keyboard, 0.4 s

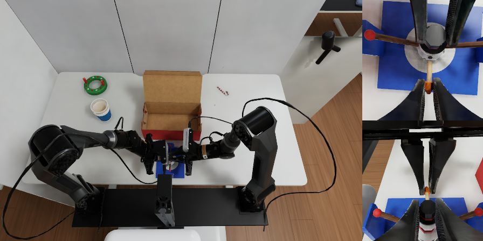R -28 854 294, -91 41 0, 0 0 100, 15. L -84 876 295, 40 92 2, 9 -2 -100, 8. Camera 933, 1 88 48, 100 -1 0

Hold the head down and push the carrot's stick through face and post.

R> a1 x6 L> d9 x5
